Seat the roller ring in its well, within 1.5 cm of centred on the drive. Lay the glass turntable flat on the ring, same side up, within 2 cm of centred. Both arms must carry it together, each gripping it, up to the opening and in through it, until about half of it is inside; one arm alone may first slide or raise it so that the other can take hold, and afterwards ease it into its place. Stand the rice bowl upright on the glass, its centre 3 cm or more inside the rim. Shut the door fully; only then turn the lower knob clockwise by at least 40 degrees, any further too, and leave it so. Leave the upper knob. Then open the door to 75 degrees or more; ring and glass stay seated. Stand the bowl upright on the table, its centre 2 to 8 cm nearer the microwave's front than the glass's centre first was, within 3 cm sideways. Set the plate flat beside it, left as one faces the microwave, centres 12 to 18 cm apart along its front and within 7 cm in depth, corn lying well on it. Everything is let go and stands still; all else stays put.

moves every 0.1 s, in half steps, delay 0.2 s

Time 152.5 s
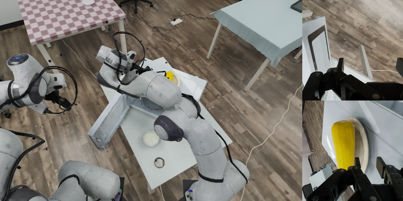C556 R507706426579561500439579501034e530658339 L393696374504600507411500546088e416629252

R507500503
R504500501
hold
hold
hold
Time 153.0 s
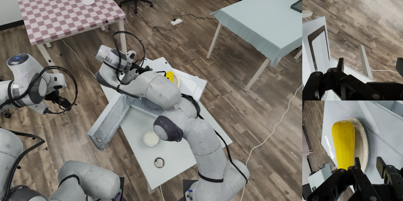C556 R508706426579562499438579500034e530658339 L393696374504600507411500546088e416629252

R510514500
R520526501
R529536503
R535542504
R535536500
R534526495
R531516491
R533518491
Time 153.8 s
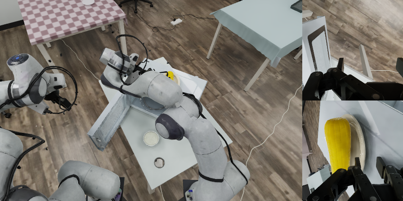C556 R512712428579561498439579499033e532657340 L393696374504600507411500546088e416629252

R535518490
R535518490
R535518490
R535518490
R531518491
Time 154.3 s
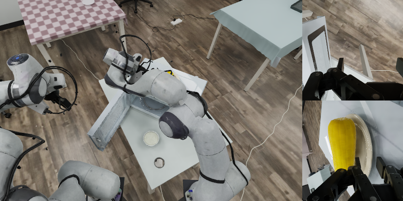C556 R517712428579561498439579499033e535652339 L393696374504600507411500546088e416629252

R527518492
R519516491
R515516492
R513516492504500499493
R513514492504500497493
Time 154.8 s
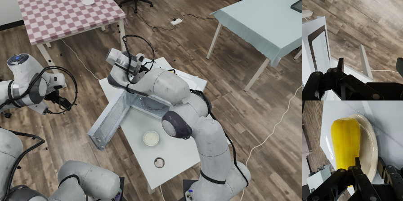C556 R519712428579561499439579499033e537650338 L393696374504600507411500546088e416629252

R513510492503500495479
R513504492503500491485
R513502492502500489476
R511496494502500488489
R510484498503500481488
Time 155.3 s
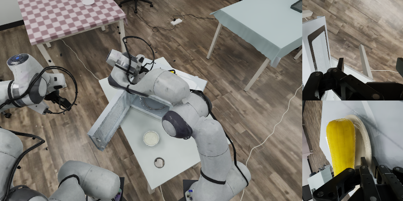C556 R520713427580560498440580499012e537650338 L393696374504600507411500546088e416629252

R508474499504498475491
R506468501503498469491
R501462504502498465492
R499458506502498463492
R498450511502498461493
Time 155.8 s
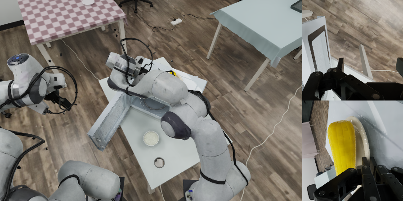C556 R521711425585553498447585500007e535652338 L393696374504600507411500546088e416629252

R498438511502496459493
R498430511503496459493
R497438509503498469493
R497450507502498477493
R497458507504498485493
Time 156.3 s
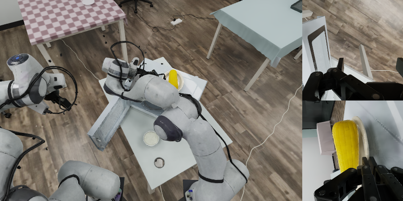C556 R522707426593536498464593499007e530658339 L393696374504600507411500546088e416629252

R499462506504498487493
R501462506504498487493
R501462506502498488493
R499470504502498489493
R496482503501498492493
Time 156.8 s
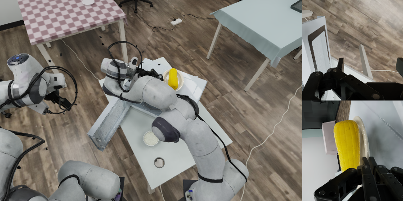C556 R522705426594534498466594500007e528660339 L393696374504600507411500546088e416629252

R498494502
hold
hold
hold
hold
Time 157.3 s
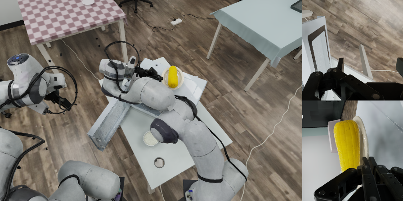C556 R521702427596529499471596500007e527662339 L393696374504600507411500546088e416629252

hold
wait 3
R491500479500484502493
R479498461500468502493
R470498442500452502493
R469492422502444500493
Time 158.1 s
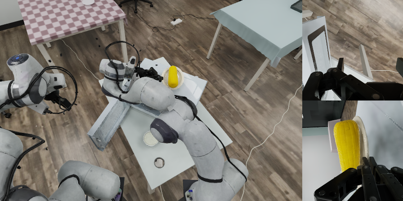C556 R520703427595530503470595498007e528658336 L393696374504600507411500546088e416629252

R475488409504440499493
R483488406506440499493
R491494408506440501493
R494498410506442501493
R494500414504442501493
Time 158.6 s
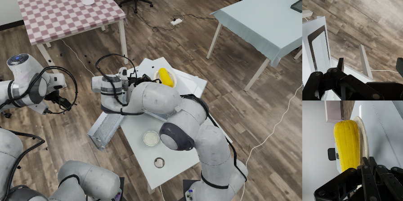C556 R510701416589530535473595486007e535639323 L393696374504600507411500546088e416629252

R492500414505442503493
R488498415505442503493
R488496413507442505493
R486494413507444505493
R486494413505444505493
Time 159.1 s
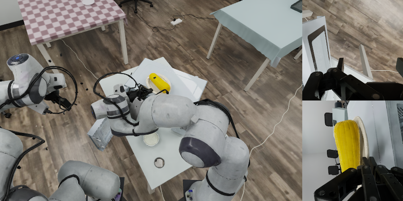C556 R504702404570530564480595477007e547625307 L393696374504600507411500546088e416629252

R486494413505444505493
R486494413505444505493
R486492413503444506493
R488490413503444506493
R489494417503446506493
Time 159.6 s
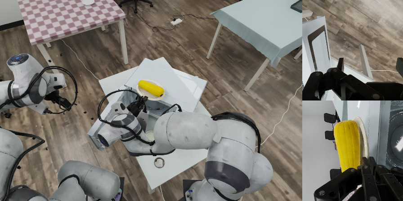C556 R496702391543530585489595472007e559618291 L393696374504600507411500546088e416629252

R491498420503450506493
R492512428503454506493
R491524435503458506493
R493540442501466508493
R492554449502470510493
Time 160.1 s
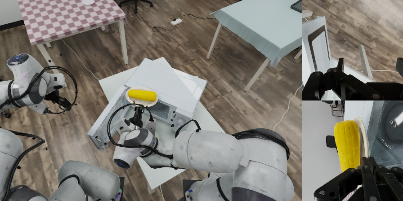C556 R491704381516530594499595470007e570616280 L393696374504600507411500546088e416629252

R491568459500476510493
R490578465500480510493
R494560475500488510493
R493570481498494511493
R492580487498496511493
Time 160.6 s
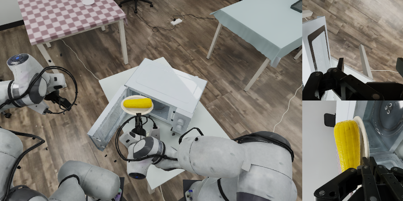C556 R488716374497529596506596471007e570616279 L393696374504600507411500546088e416629252

R492576491498498511493
R495586495500500510493
R495590497500500510493
R492586499500500510493
R490590500498500511493
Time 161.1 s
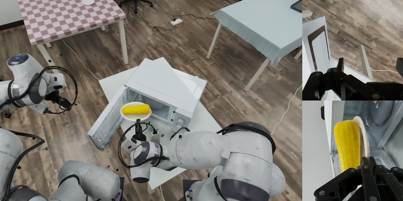C556 R486731373492529595507595471007e561617287 L393696374504600507411500546088e416629252

R488592502498502511493
R490586502498502511493
R490590502495502509493
R492594499495502509493
R494578501495504509493
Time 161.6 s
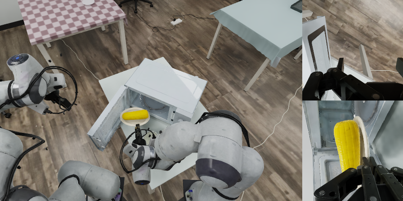C556 R484747373489530595508595471007e548622299 L393696374504600507411500546088e416629252

R496578503493506509493
R499580504489506510493
R499578506485506508493
R503576508483506507493
R505568507479508507493
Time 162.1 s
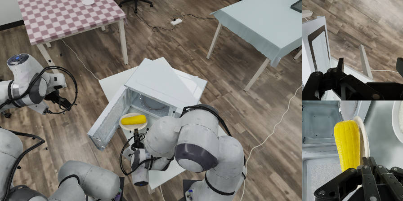C556 R481762373487533593509594468007e538630309 L393696374504600507411500546088e416629252

R507562503475508508493
R510548500473508506493
R512538498471508507493
R512528498472506504493
R512522496474506502493
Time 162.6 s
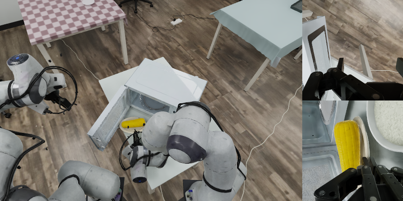C556 R480774374489545589509589456007e534634316 L393696374504600507411500546088e416629252

R515518492476506502493
R518514487480506503493
R520510485480506503514
R522510484478506502507
R521508482476506502519
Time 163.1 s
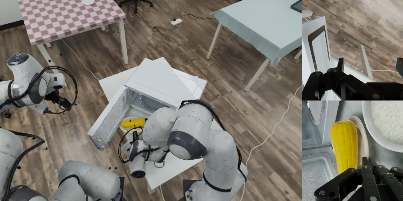C556 R479775375489551585509586450007e536634318 L393696374504600507411500546088e416629252

R522504484478506502508
R521494480482508503513
R522488470482508503500
R524484458484508503500
R529480451486510502500
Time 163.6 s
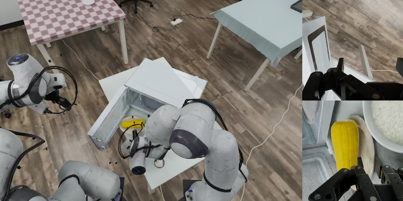C556 R479776375488557581511582444028e538633317 L393696374504600507411500546088e416629252

R533468442488510504500
R536458433490510504500
R539432425490510504513
R540408421490510504513
R539380427490510504540
